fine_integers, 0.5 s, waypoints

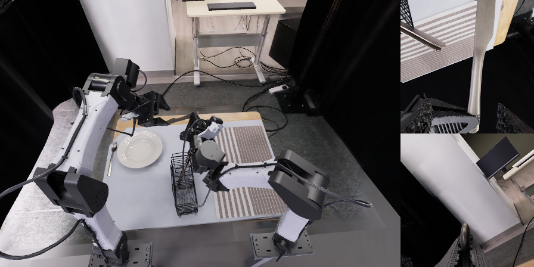R 364 0 312, 97 7 22, 20 -73 -65, 7. L 362 94 320, 25 -61 -75, 92 -10 39, 54. Camera -125 11 815, 63 -4 -78, -8 -100 -1
36387,-18,31239,-15644,5363,-18984,657,36174,9374,32009,19123,15116,-2490,5376

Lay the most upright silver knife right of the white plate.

36297,-120,31514,-15561,5334,-18964,0,37278,8017,31334,19173,14721,-2729,5472
